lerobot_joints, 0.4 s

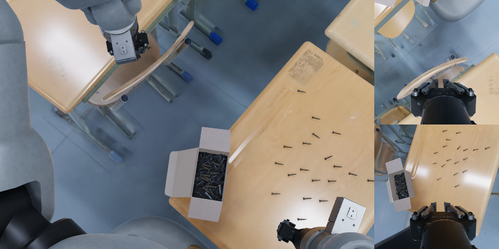R joints -30 38 -32 134 140 -37 84, 278 -98 144, 12 21 -97, 29 -94 -17, 20. L joints 118 57 -16 -108 -20 -4 12, 372 421 97, 9 6 -99, -79 61 -4, 13. Camera 107 20 1029, 23 20 -95, 65 -76 0
{"right_j1.pos": -29.8, "right_j2.pos": 38.0, "right_j3.pos": -32.0, "right_j4.pos": 133.9, "right_j5.pos": 140.5, "right_j6.pos": -36.7, "right_j7.pos": 83.8, "right_grip.pos": 20, "left_j1.pos": 118.1, "left_j2.pos": 57.5, "left_j3.pos": -16.4, "left_j4.pos": -108.1, "left_j5.pos": -20.2, "left_j6.pos": -4.0, "left_j7.pos": 12.2, "left_grip.pos": 13}

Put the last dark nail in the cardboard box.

{"right_j1.pos": -29.8, "right_j2.pos": 38.0, "right_j3.pos": -32.0, "right_j4.pos": 133.9, "right_j5.pos": 140.5, "right_j6.pos": -36.7, "right_j7.pos": 83.8, "right_grip.pos": 20, "left_j1.pos": 126.4, "left_j2.pos": 52.7, "left_j3.pos": -14.0, "left_j4.pos": -97.9, "left_j5.pos": -2.6, "left_j6.pos": -5.0, "left_j7.pos": 5.7, "left_grip.pos": 14}
